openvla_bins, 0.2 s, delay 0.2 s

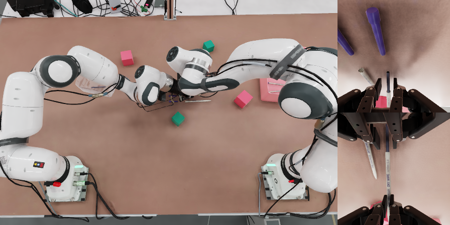R 212 -131 1073, 57 28 77, -3 -93 36, 9. L 126 -104 1132, 73 23 64, -3 -93 36, 26. Camera 1040, -1 -36 -93

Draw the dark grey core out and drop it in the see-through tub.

128 128 128 128 128 128 0 127 128 128 128 128 128 74
